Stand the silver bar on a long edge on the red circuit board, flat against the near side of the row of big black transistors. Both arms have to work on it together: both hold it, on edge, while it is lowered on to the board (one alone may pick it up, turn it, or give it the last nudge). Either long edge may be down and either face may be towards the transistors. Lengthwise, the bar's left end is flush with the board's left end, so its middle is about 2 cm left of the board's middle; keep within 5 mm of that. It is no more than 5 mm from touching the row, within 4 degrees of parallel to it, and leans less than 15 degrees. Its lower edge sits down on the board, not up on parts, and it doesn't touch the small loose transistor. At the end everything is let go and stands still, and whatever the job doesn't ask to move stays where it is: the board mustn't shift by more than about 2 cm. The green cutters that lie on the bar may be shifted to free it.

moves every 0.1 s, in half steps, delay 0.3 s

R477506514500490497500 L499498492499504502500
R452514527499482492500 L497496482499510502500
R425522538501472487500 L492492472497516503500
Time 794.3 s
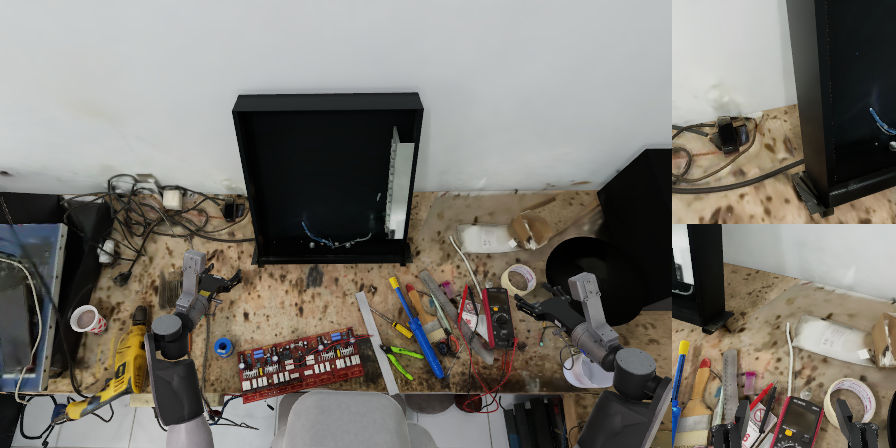C564 R614740325470559575593502536071e610743213 L426771350522558578596499474071e427760223

R407526543500464484500e543460521 L490492465496518505500
R394530540500458482500e553448527 L489490461498520506494
R392540530497456476500 L490492457498522506494
R388540522498456477495 L488494455496522505494
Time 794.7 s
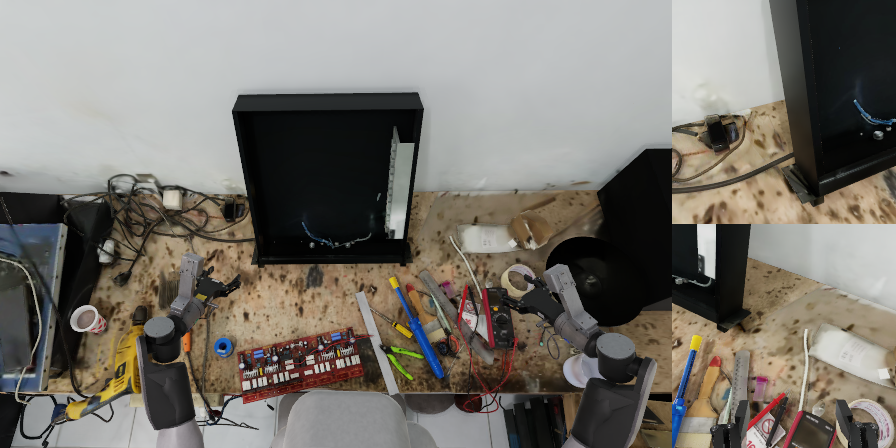C564 R600743333461560570585495552071e614740217 L426769345529560575593500464071e422757220

R389536518501456477495 L488494455496522505500
R394536509503454476500 L486496456495522506500
R398536502503454476500 L487498457495522506500
R406536492503454476500 L487498457496522505495
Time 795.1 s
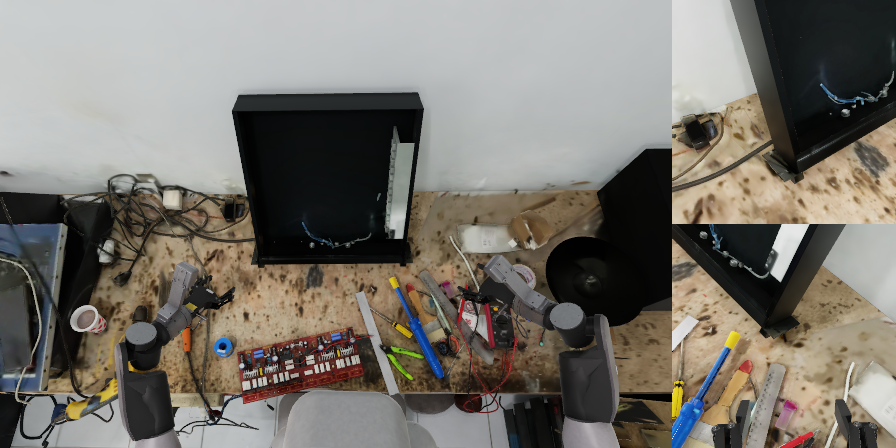C564 R577752338452568555563483576066e623731226 L425767336540562568586501448064e413751215

R413536488504454477500 L488500455496522505495e451444471
R418536482504454477500 L487502457496522505494e447436470
R422534477504454480500 L485508453493522508500
R426532473504454480495 L487506454495522506500
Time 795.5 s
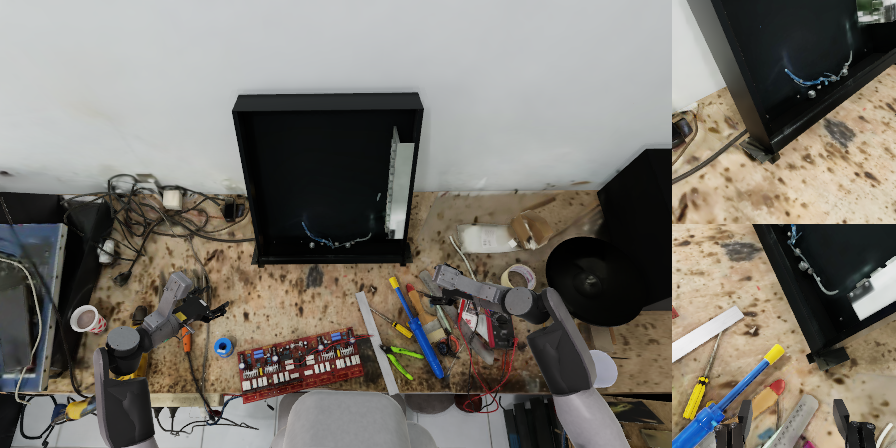C564 R557761336448576539530473592066e626726239 L424765327550563559575502434060e406743211

R433534468504454480495e487498555 L488502455496522505500e466446484
R438534462504454483495e489492549 L488504455496522505495e463440484
R448536460506456481500 L487510454493524508495
R452534458506456481500 L490508454493524505495
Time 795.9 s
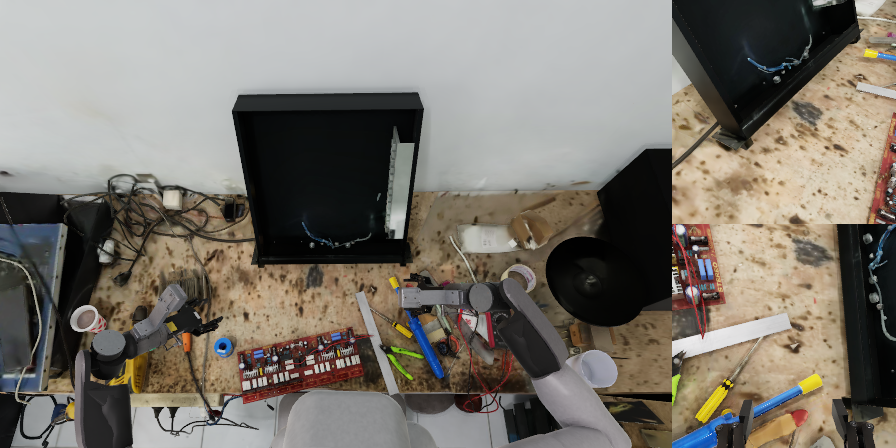C564 R542769329450583524493469595062e623727250 L423765318557566549563503423057e399734207

R450530454504454483500 L489504458496522505500
R454528452506452484500e486490544 L489506458496522505500e475446492
R457526452506452484500e488482545 L490508457496522505500e471434494
R467526453507452482500 L488514453495522506494
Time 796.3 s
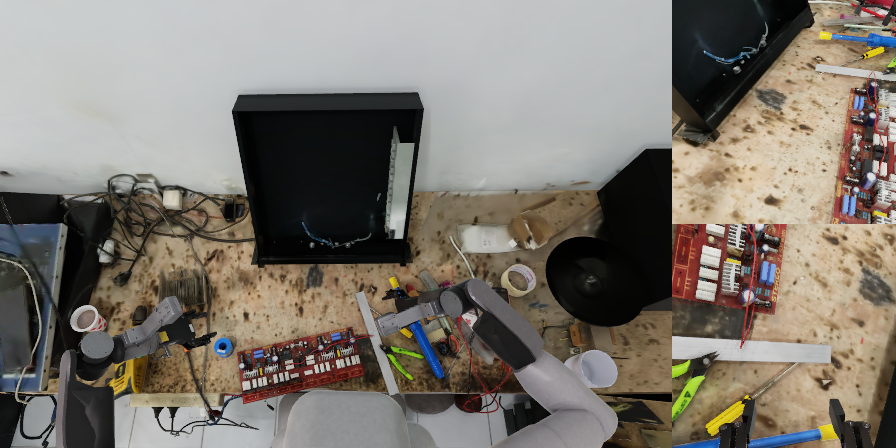C564 R533777320457590511459469586060e620727259 L421767309562570536548502412051e394724205

R465522451507452485500 L488514453493522505494
R468522448508452488495 L489512458493520505495e478432504
R469520447508450488495e483486538 L492512461495520506500
R476520445506450487495e485478542 L493512468496516505500
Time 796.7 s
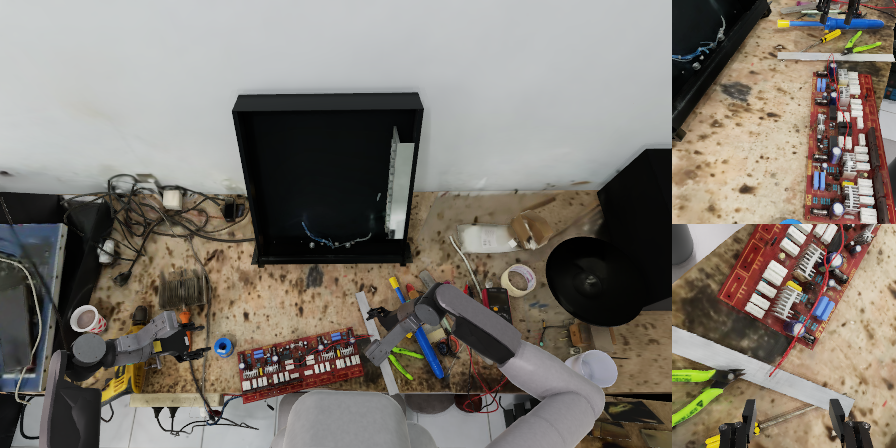C564 R526783310466594502429473564060e616726266 L419768300565572524533502406046e390715204

R484518449509450487500 L494508476496510502500e490466505
R492518448509448487500 L496504486
R499520443507448485500e483464544 L497504495
R513520448507448482500e486454544
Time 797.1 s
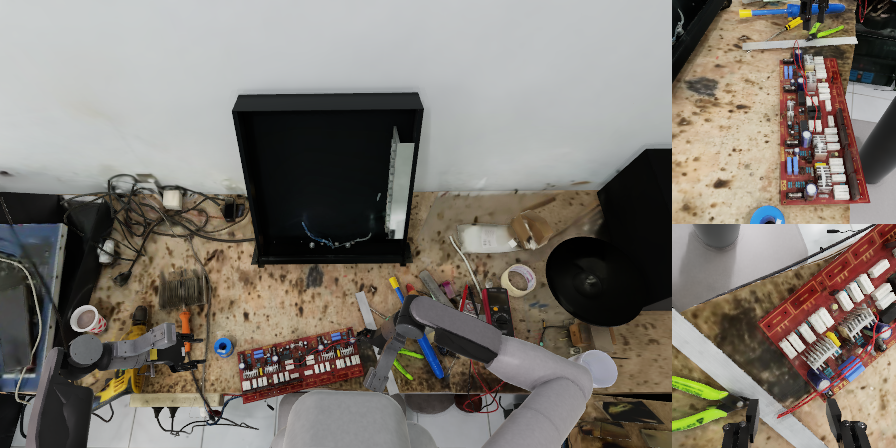C564 R521788299475597496408477533054e613724273 L418769294566574515522500403044e387706205

R525518450506448481500 Le495480506
R535516459503454481500 Le495478506
R541514464503460481500e491454529 L500502497
R541510477503470484495
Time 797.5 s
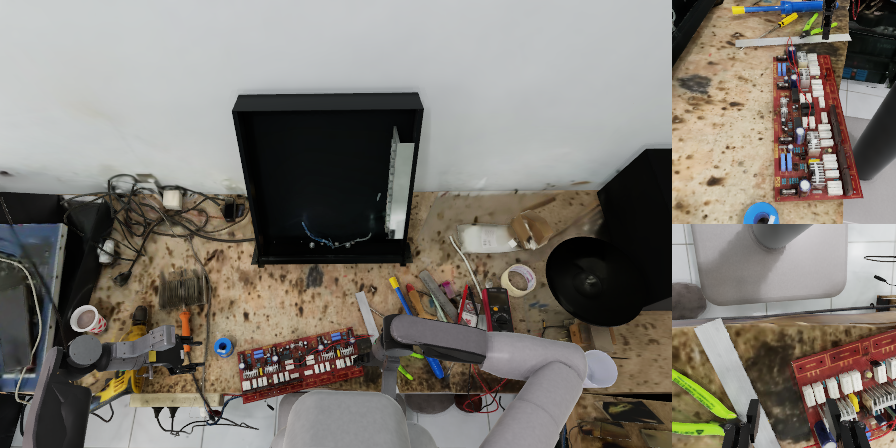C564 R524792288489599493401488496054e610718280 L418769294566574515522500403044e386704205

R534506485502478489495
R518504494501490493500
R506500500e496484507
hold
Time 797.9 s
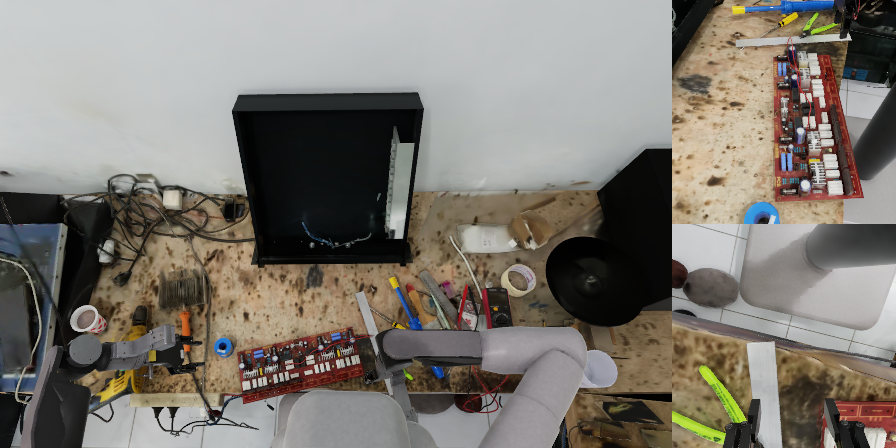C564 R531795282501600493404499473050e608712284 L418770294565574514522499402044e386702205

hold
hold
hold
R506508500502498501500
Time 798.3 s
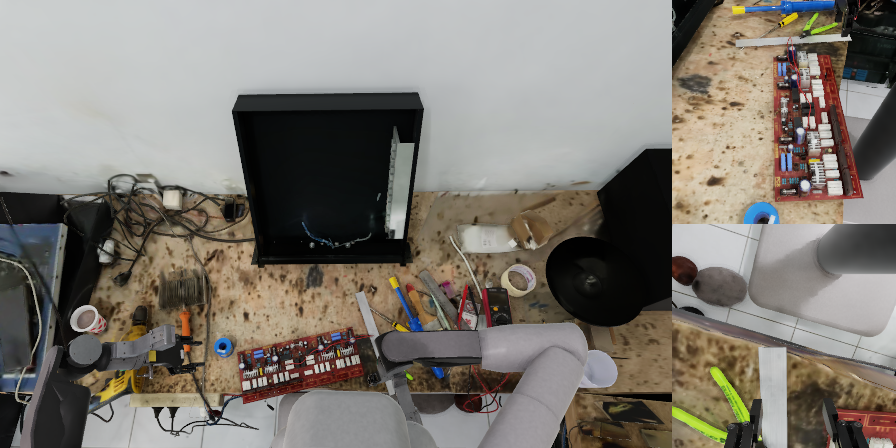C564 R532795282502600493404501472049e608710285 L418769294565574514522499402044e386701206

R511516499505498504500
R518528494506498502495
R521536491504498501495e510480498
R519536490503498503495e505474504
R521530500506498500500
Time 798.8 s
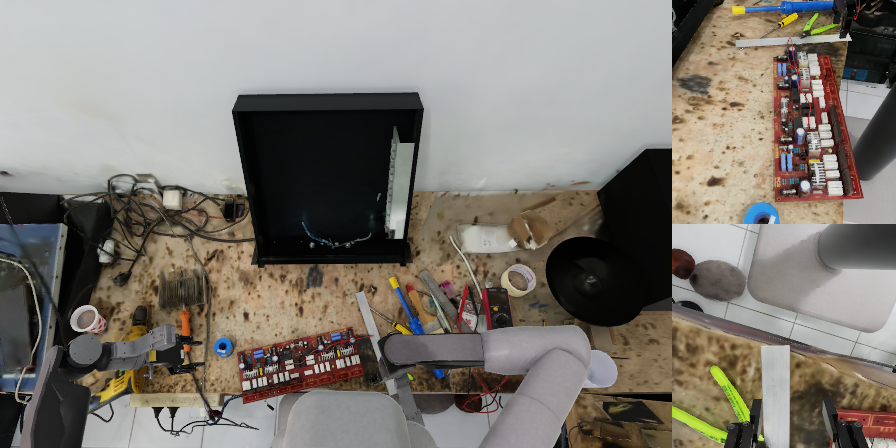C564 R534798283501600497404500471047e610709284 L418769294565574514522500402044e385701206

R514524499
R507520498
R503514500e492488512
R501512498e490482515
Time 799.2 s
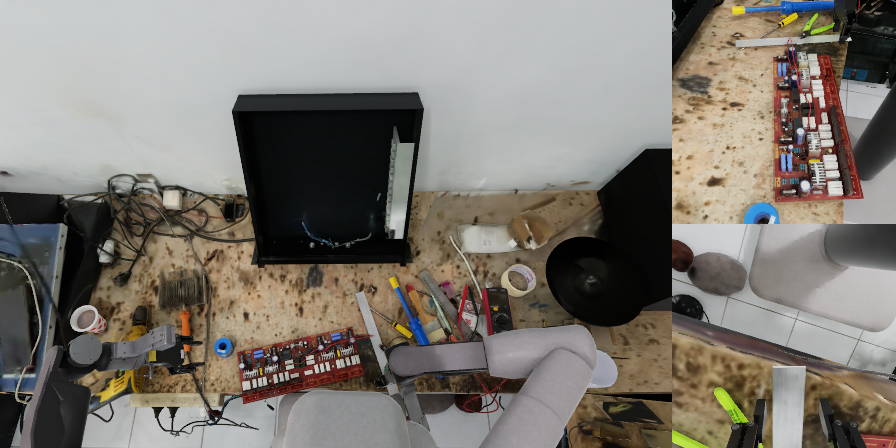C564 R536804281499600499405499469043e610707284 L418769294565574514522500402044e385701206

R503508500502498501460
R503508500502500501460
R500500500500500500470
R500500500500500500474
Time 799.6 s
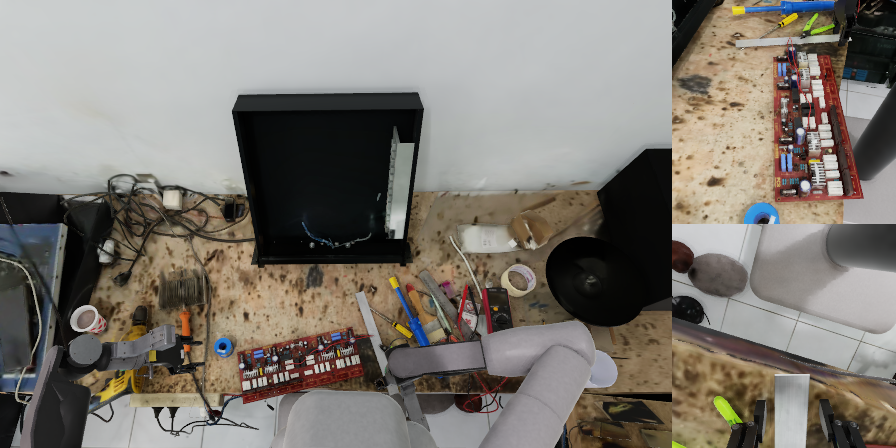C564 R537806282500600500405500469030e610706285 L418769294565574514522500402044e385701206

R500500500500500500474
R500500500500500500474
R498498499
R494496498
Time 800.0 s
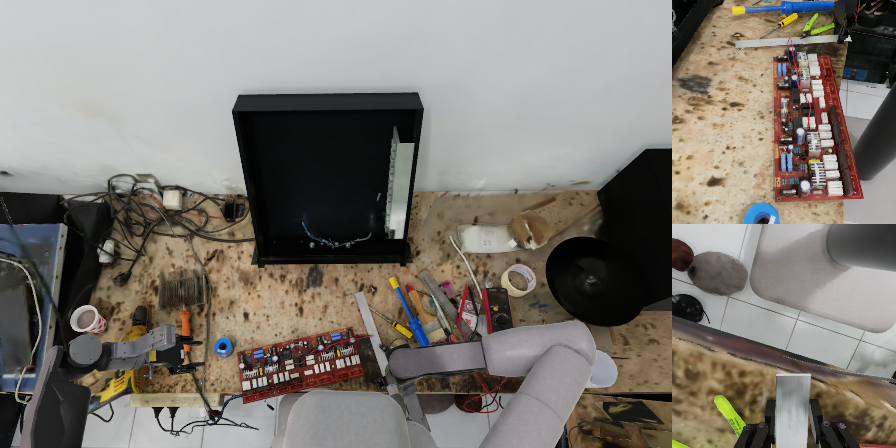C564 R537805281499600500405499469026e609706286 L418769294565574514522500402044e385701206

R488492495
R481490494e475484526
R483486498e475474526
R492482506
R492482509
R491480508
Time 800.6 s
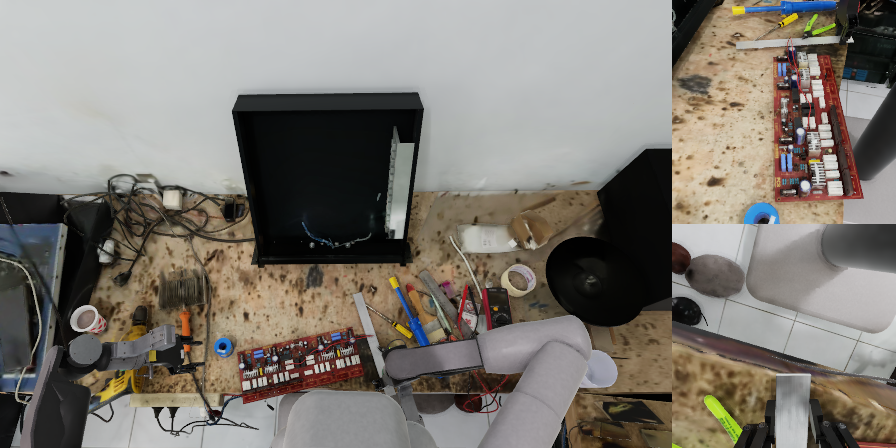C564 R534804280500600499405499470026e607704288 L418769294565574514522500402044e385701206

R493486505e485478514
R496494502e488482511
hold
hold
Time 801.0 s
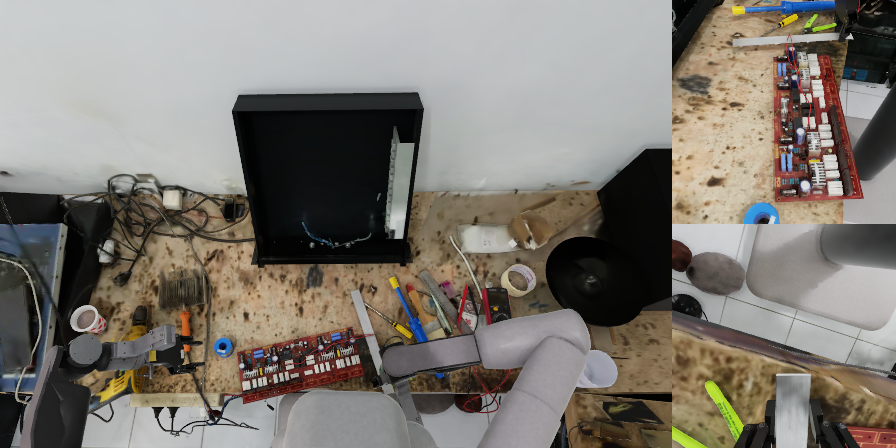C564 R533801281499600499405499470026e605701289 L418769294565574514522500402044e385701206

hold
R505494504 L514504499507502501500
R509490508 L528506498513502501500
R518486516 L545510494516502500500
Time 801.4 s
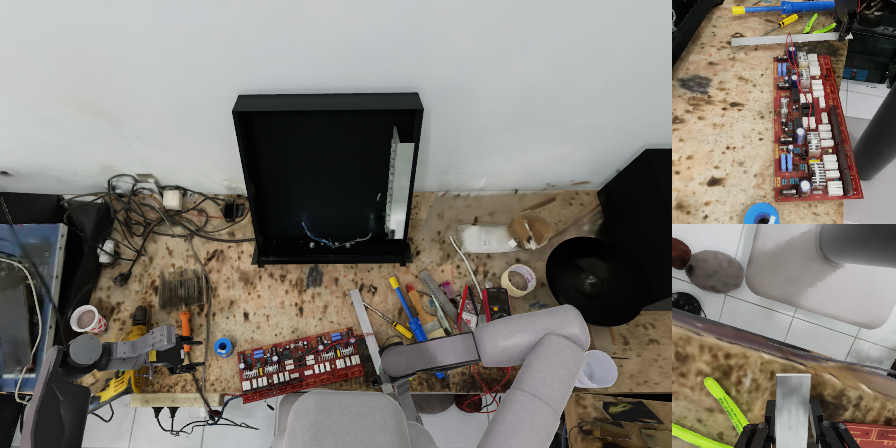C564 R533801282499600500405499469026e605699290 L418769294565574514522500402044e386702205

R524484521501502498490e512464492 L553510493520502501500
R527482526e514458491 L562510493524502503500
R529478531 L565512493527502502500
R520472528 L566512494526502501500
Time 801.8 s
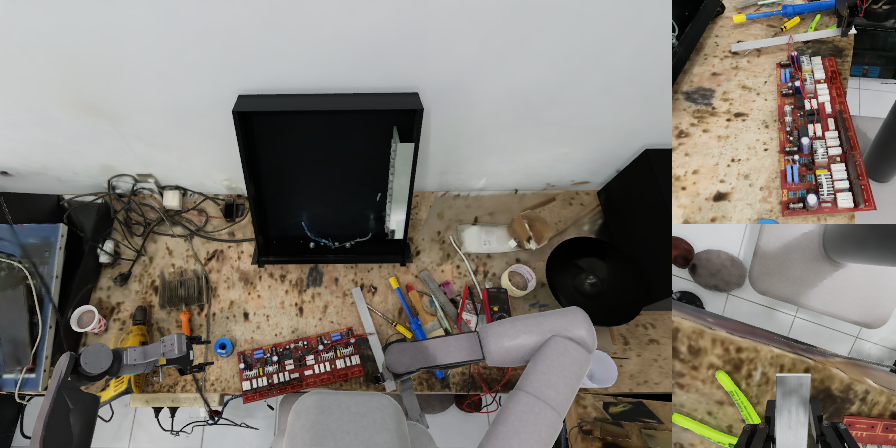C564 R536798284500600499405500470026e607696289 L426771294564573523520513403044e388703200

R512468526 L565512495526502501500e537538458
R503474521502492501490 L564510497526504501500e540544460
R500482516499482502490 L564504505528502498500
R495484515499474502490e490476505 L561506506527502500500
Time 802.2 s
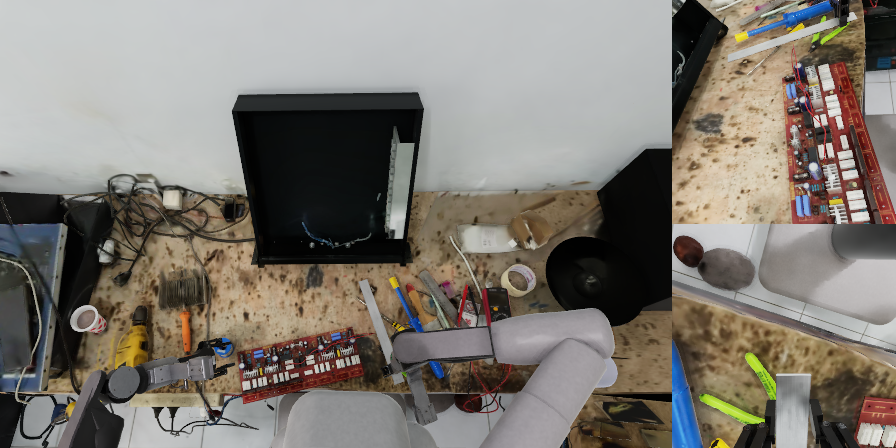C564 R540793288500600500405500469026e610690287 L438774294562570536517532407044e394706192

R491482519499468502490e488476508 L558508503526502501500
R487482521499462502490 L556508506526502501500
R480482523497462503490 L554508508527502500500e534534479
R475482523497460503490 L553508509527502500500e535538480
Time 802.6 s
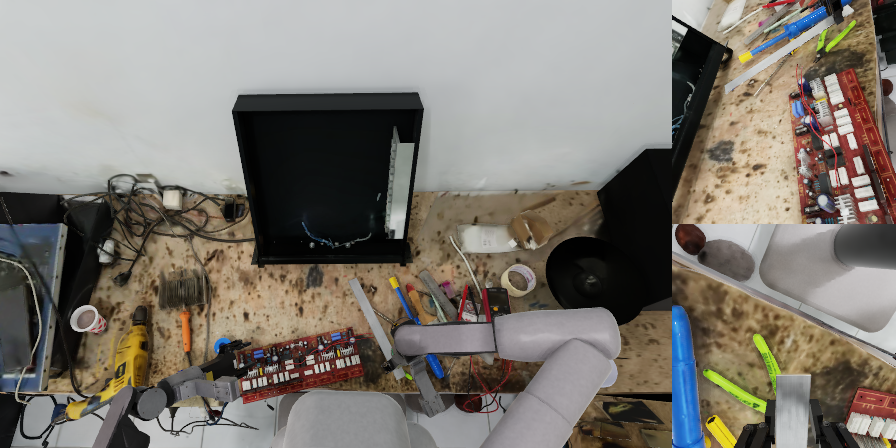C564 R539790290500600497412498452026e609686287 L450775295562562548515551416044e400713186

R472482526497460503490 L552506511527502500500
R468484528497460503490 L549506511527502500500
R464486529497460503490 L546508514527502500500
R458490527495460503490 L542510515526502501500
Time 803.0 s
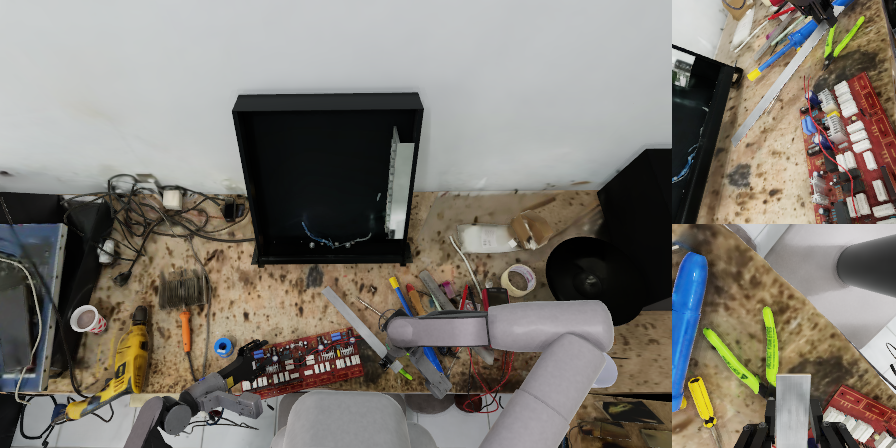C564 R534786294499600494431495428026e605685290 L460777297562552559512568428044e406719183

R455490527495460503490 L541508517526500501500
R451492529495460503490 L540508518526500501495
R447494528495460503490e423446531 L540508518526502501495
R447492539497458500490e414446529 L535508520526502501500
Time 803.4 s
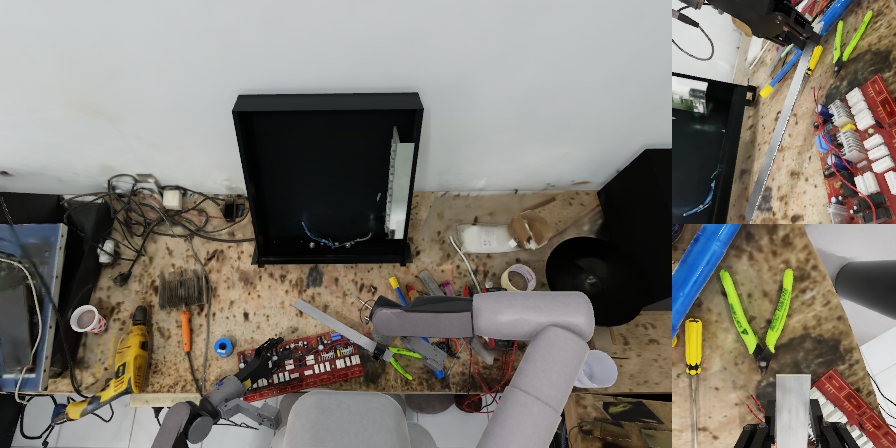C564 R527783300500600491456491410026e597685295 L469779300562540567509582443044e412726182

R442490542499456502490 L534510522527502500500
R436494543499458502490 L532510525527502500500
R432496539496460502490e387446511 L529510525526502501500
R436496540497462500490e388448504 L526508525524502503500
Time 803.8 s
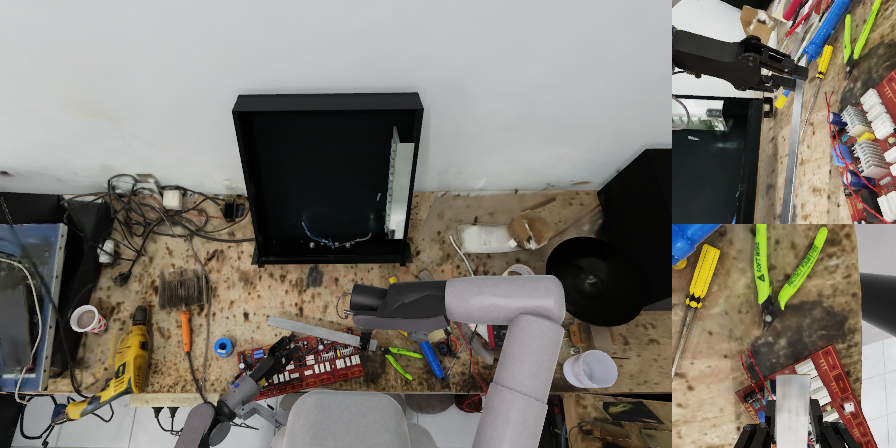C564 R516782305500599486485487402026e582679300 L476780304563527573506592461040e418734183

R447496546501466498490 L523508522521500503500
R454500534502476501490 L515506519516500500500
R464500527502482501490 L512506513511500499500
R483500514500490500490 L506504508507500501500
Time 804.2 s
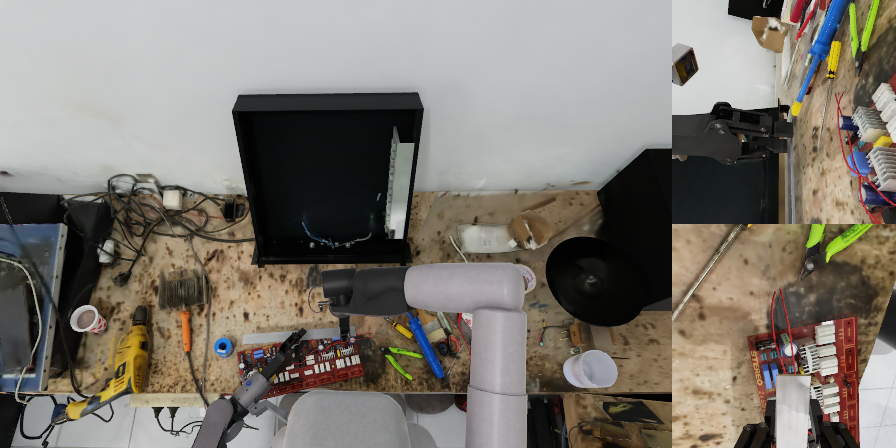C564 R502782312502598483514483402026e564673302 L481781309564515576503598478040e421741187

R493500508e496508502 L503504505
R502500504e505508504 L500502503
hold
hold
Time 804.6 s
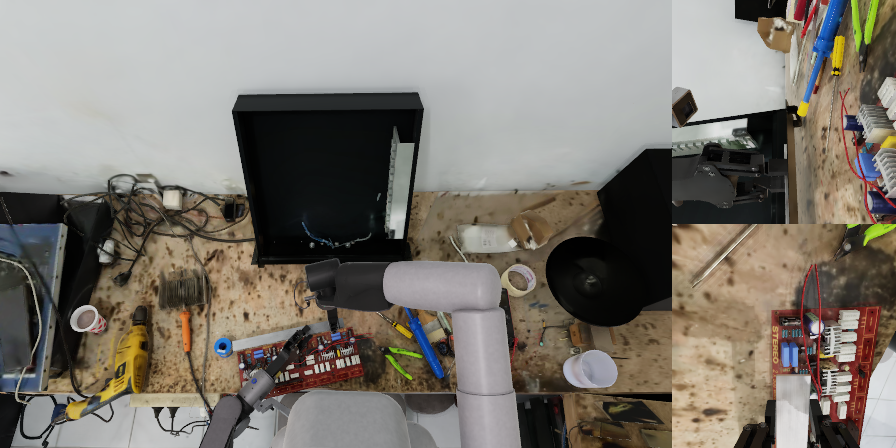C564 R498782315504599484522483404026e557673302 L483781310564510576503599484040e423743189

hold
hold
L500500500500500500460
L500500500500500500460
L500500500500500500474
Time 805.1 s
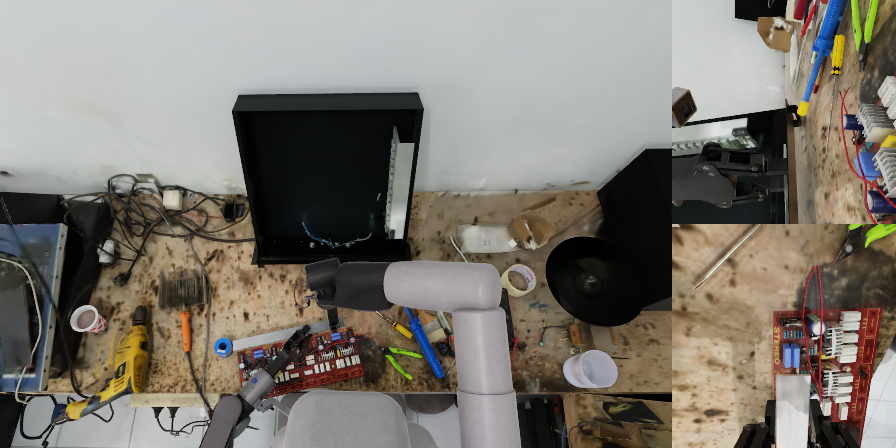C564 R498782315503599483522483404026e557673302 L483782310564510576503599484040e423743189

L500500500500500500494
hold
hold
hold
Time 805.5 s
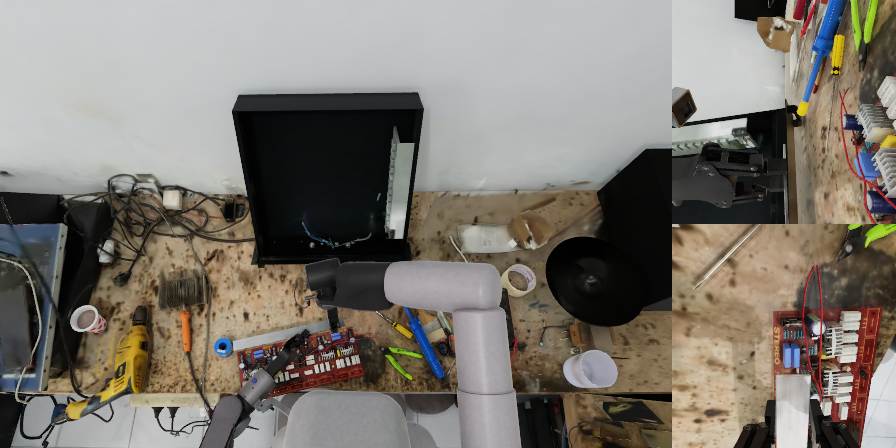C564 R498782315503599483522483404026e557674302 L483782310564511576503599484003e423743189

R500500500500500500520
R500500500500500500520
R500500500500500500517
hold
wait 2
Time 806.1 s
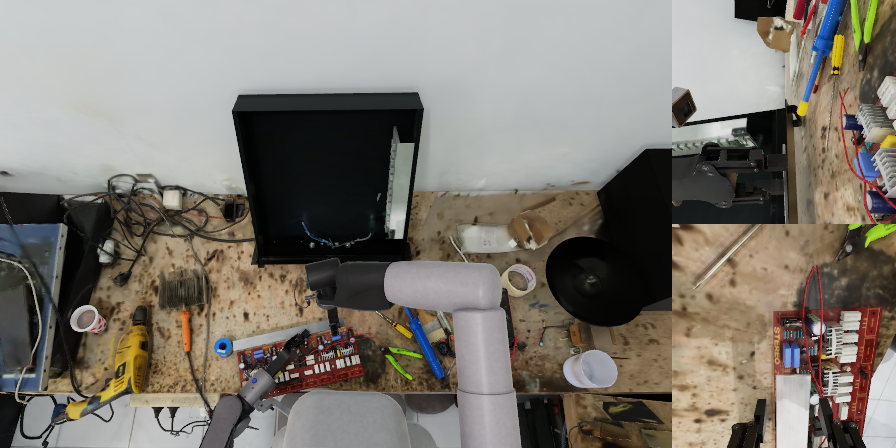C564 R498782315503599483522483404045e557674302 L483782310564511576503599484003e423743189

hold
R501502493 L501500493490500496498
R502502486502498504500 L502500486480500496498
R504504474502496507500 L504498477473500495498
R506504468501496508500 L504496471468500494498
R507506464501496508500e546516502 L503498466463502494498
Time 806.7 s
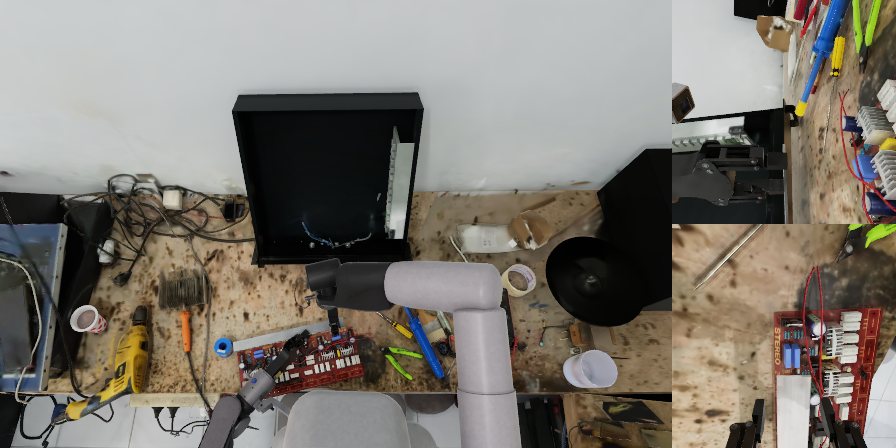C564 R498782314502599485522484404045e559674302 L483782309564515576506597476003e423742188

R509506463502498510500e548518502 L503498466458502493498
R507508458499498513495 L503498466460500491498
R508508457501498511495 L503500466461500493498
R509510460501498511495 L505504464458502493498
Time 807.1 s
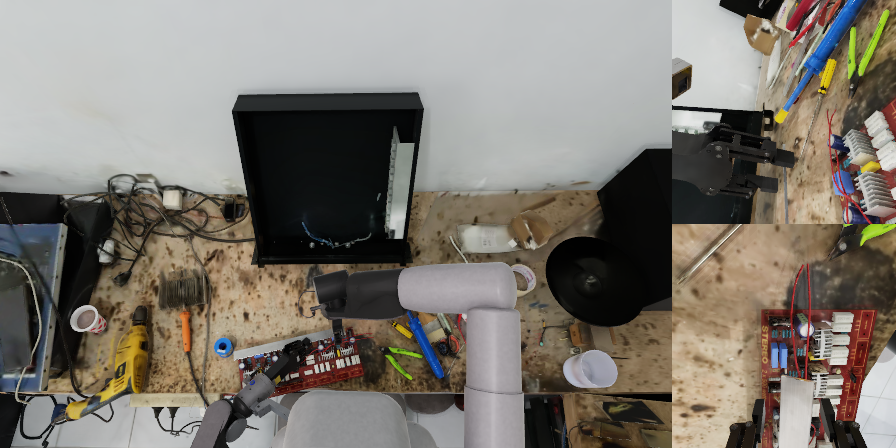C564 R499783309496599487525488404045e566675302 L484783303565532569511585449003e421737184

R508512457499498510500 L505504467458502493498
R509514460501502511500 L503506469460500491498
R508514457501502511500 L503508469460500491498
R508516457499502510500e531512495 L502512467458502493498
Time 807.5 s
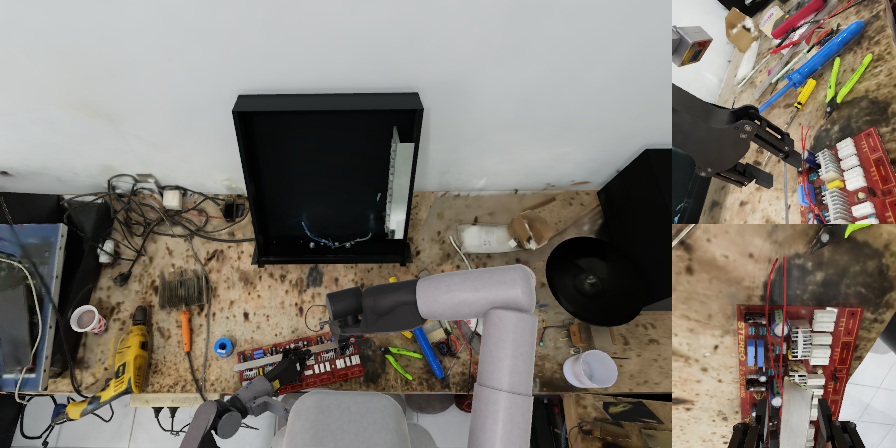C564 R501785302489599489527492404040e575679302 L485784296567548556517564425003e418734183

R507518458499502510500e527510494 L501512472461502493498
R513520461502504510494 L501514474461500493498
R513520458501506508494 L501518474461500493498
R510520458499504507495 L501518474464500493498
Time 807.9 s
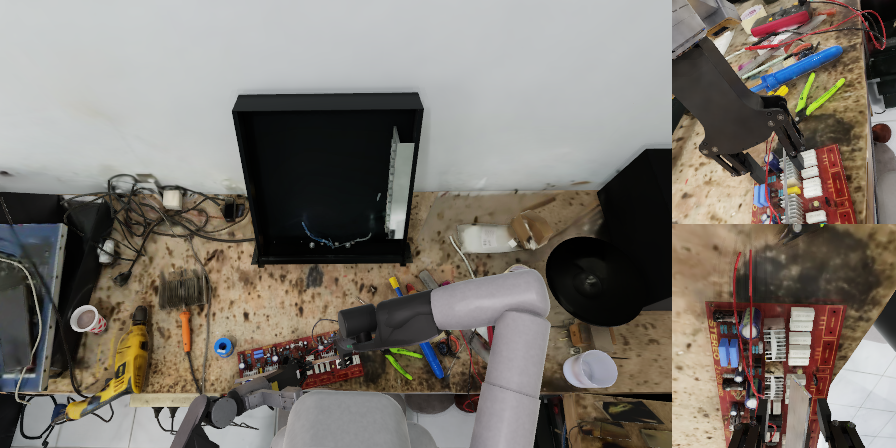C564 R502788295480598491526496404039e582683301 L485787289571558539521536409003e415734186

R507518464499504507500 L500518476466502494498
R506514471500504506500 L500514482474502496498
R507512477499504504500 L499510489481500497498
R503506484 L501506493491500498498e483496514
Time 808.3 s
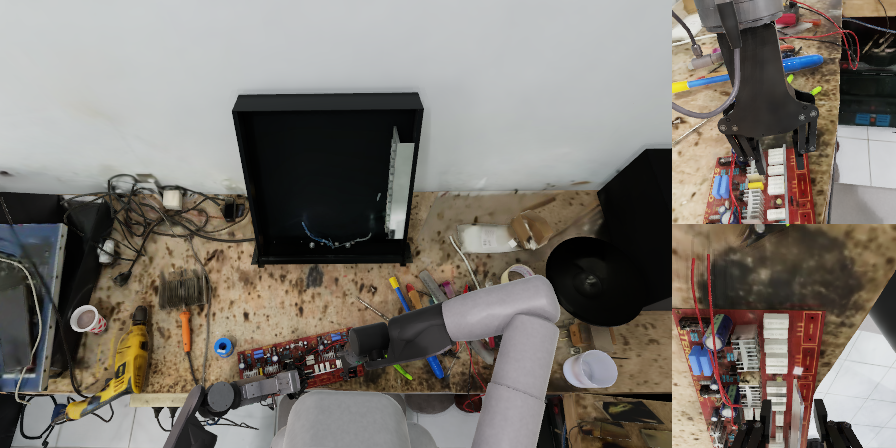C564 R503792288474596494523500403033e588687300 L486791282575563522522508403003e413736190

R502502491 Le482494511
R501500496
hold
hold
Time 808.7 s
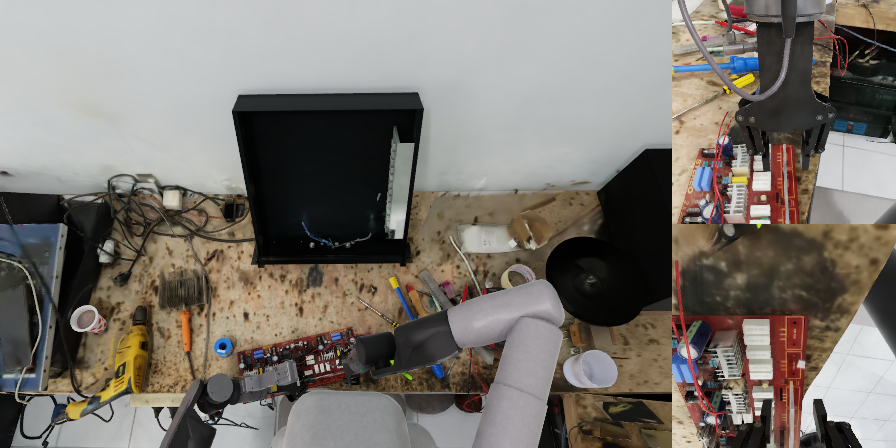C564 R504793286472596494521500402033e590689299 L486792282576563518523500403003e411737193

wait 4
R497504500500498500481
R494506500501496498481
R496504502501498498474
R497502500500498500484 Le492496506
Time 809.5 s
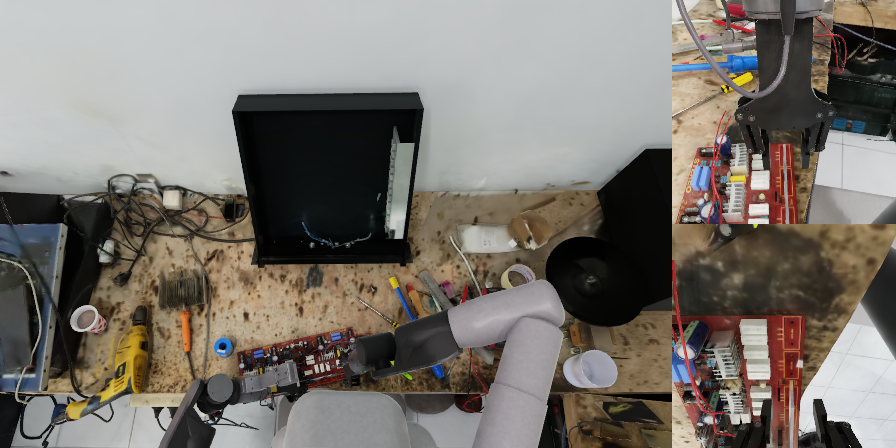C564 R504793285472596493521499402026e590690299 L486792281576563517522500402003e410737193

R499500502500500500494 Le492496506
hold
hold
hold
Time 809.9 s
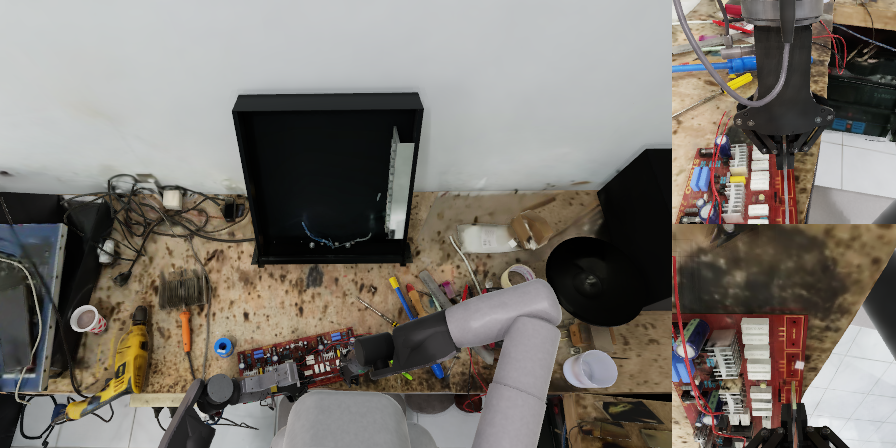C564 R504794285472596493522500402002e589690299 L486792281576563517522500402003e409736193

R504504501 L504504501
R509508502 L509508502
R507516504 L507516504
R503522503 L505522504
R500524503 L502524504
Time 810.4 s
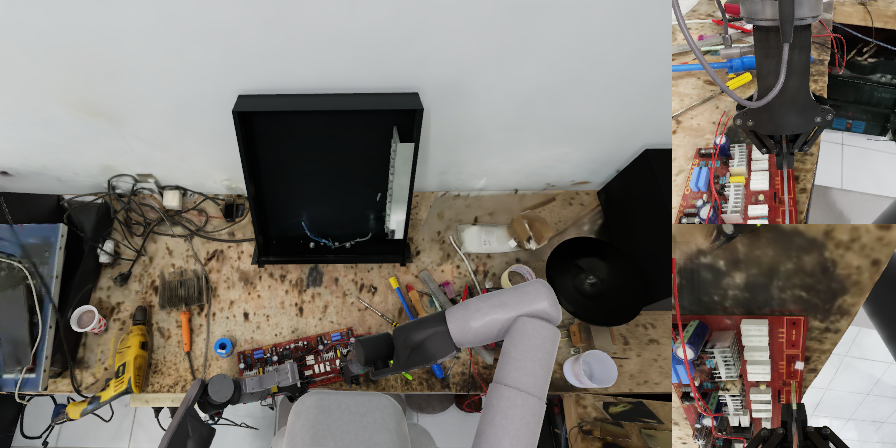C564 R504795285473596494522500403002e589690299 L487793281576563517522500402003e409737194

R499524504 L499524504
R499520504 L499520504
R497516503 L499516504
R499512502 L499510504
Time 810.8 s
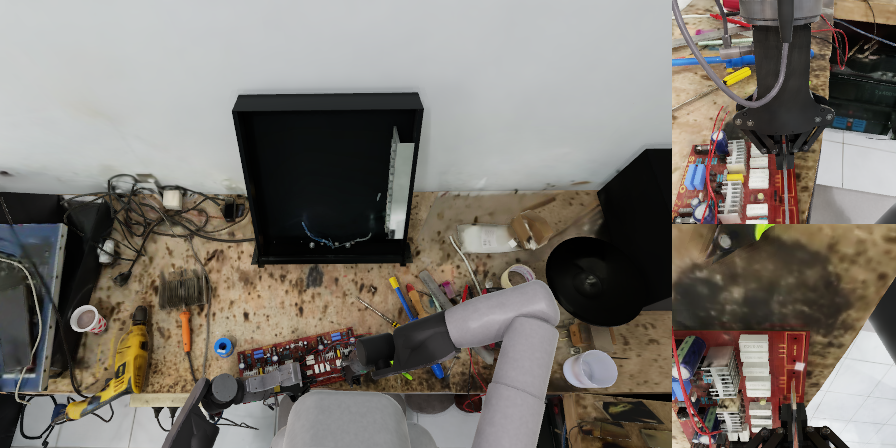C564 R505799286473596493522500402002e589692299 L487797282576563517522500402003e410738195

R499508502 L500508503
R499508502 L500506503
R499508502 L499506502
R499506502 L499506502
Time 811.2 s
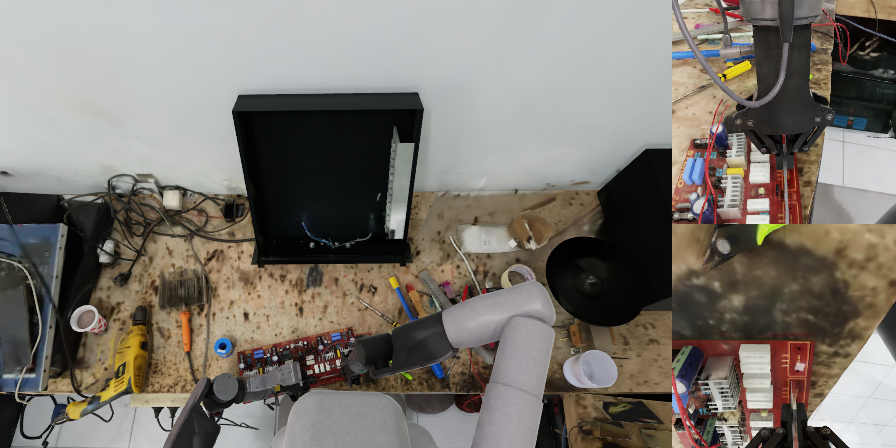C564 R505801286473596493522500402002e588693300 L487799282576563517522500402003e410739196

R500506500 L502506501
R500504500 L502504501
L500502503
hold
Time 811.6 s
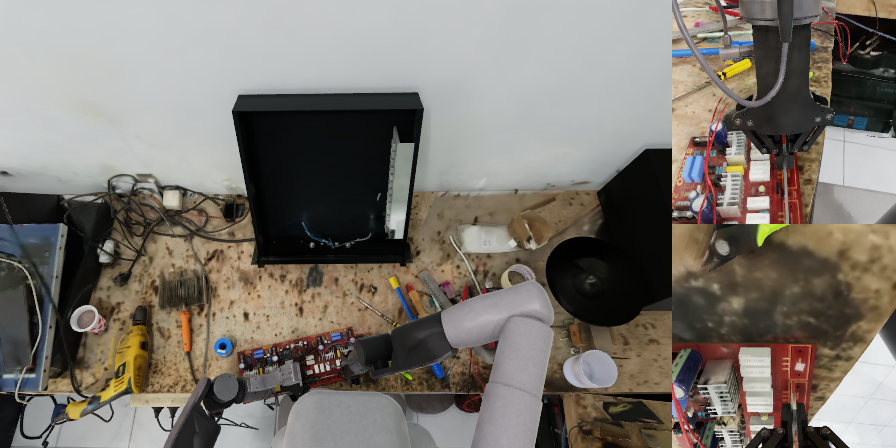C564 R505802286473596493522500402002e588694300 L487800282576563517522500402003e410739196

hold
hold
hold
R500502500500498500514 L500502500497498500514
R500502500500498500510 L500502500497498500511
R502502501500500500507 L502500501500500500507
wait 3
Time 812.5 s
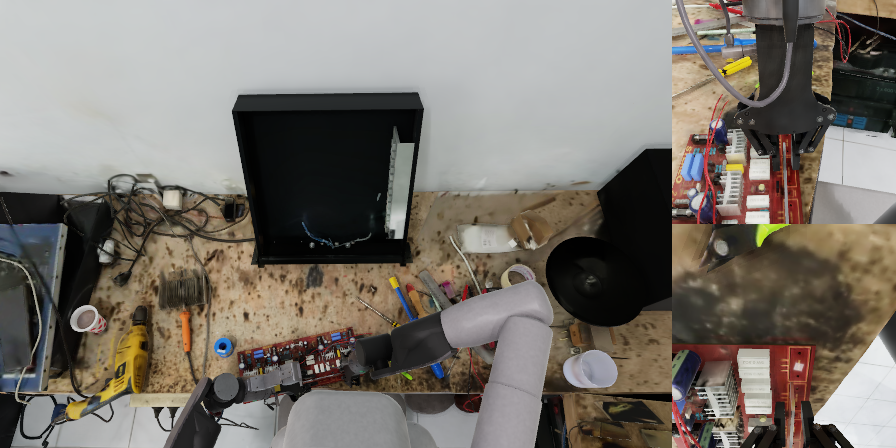C564 R505803286473596493523499403012e588694300 L487801282575563517522499402013e410739196

R500488503 L498488499
R502474501 L497476500
R504460501 L487462497
R509452502 L477452493
R520448507502500501523 L457450489500500500522
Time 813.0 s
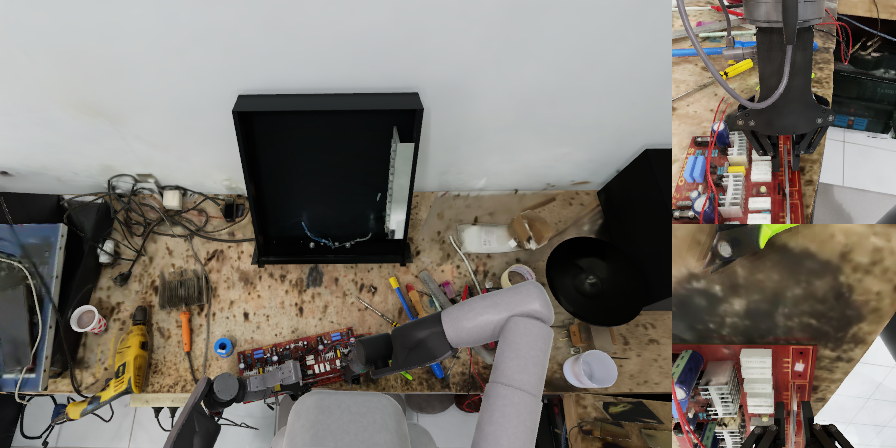C564 R505801287473596493522499403012e589692299 L487798283576563517522499403013e410738195

R529448506502500501523 L439450484500500500522
R530460508500500500535 L437466485500500503536e465440483
R529472509501500498523 L441478486500500503524e465442488
R520484507503500500527 L458490487500502503528
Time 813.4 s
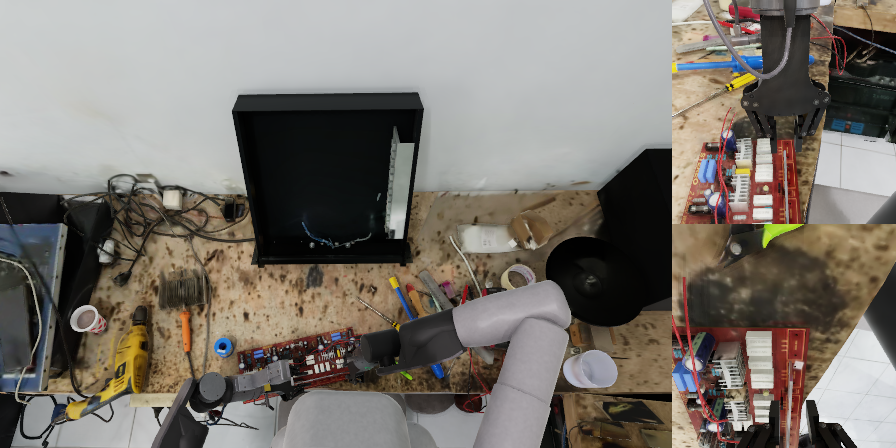C564 R509791287472596493522499403033e593686297 L479788281577562517523499403032e407732192

R511492502500500500517 L471496491500502503517
R507496498500500500510 L487498494499500502510
L495500496e488486505
Le488488505
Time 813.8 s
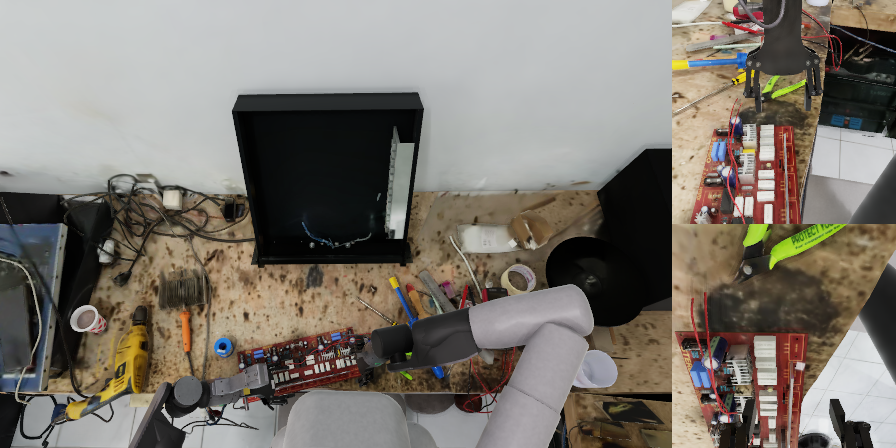C564 R513787288473596493522500403068e598682294 L470784279576563517522500402068e403725190

hold
hold
hold
hold
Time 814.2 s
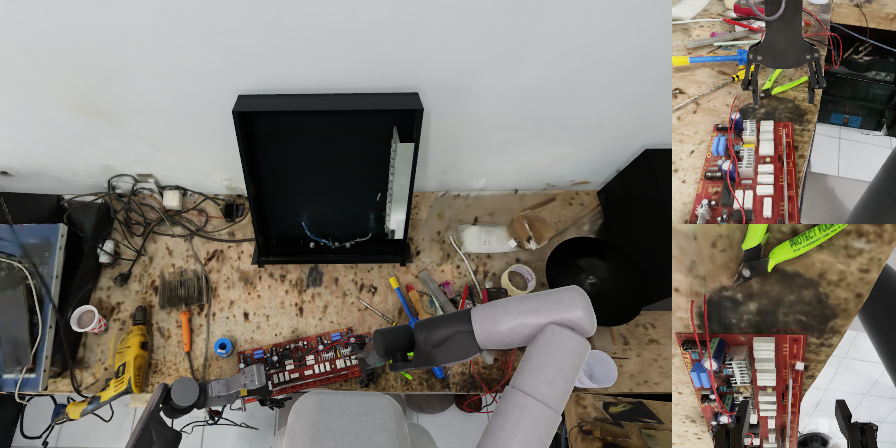C564 R513787289473596494522500403069e599682294 L470785279576563517523499403069e402723190

hold
hold
hold
hold
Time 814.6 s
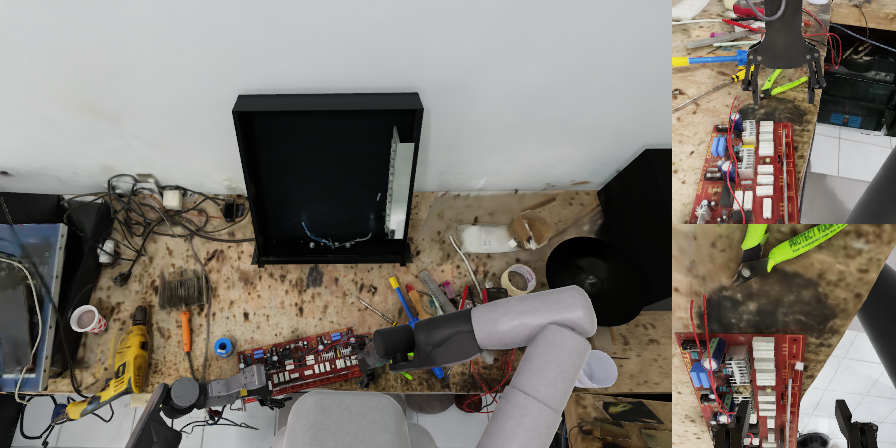C564 R513787288473596494522500403069e599681294 L470785278576563517523499403069e402723190

hold
hold
hold
hold
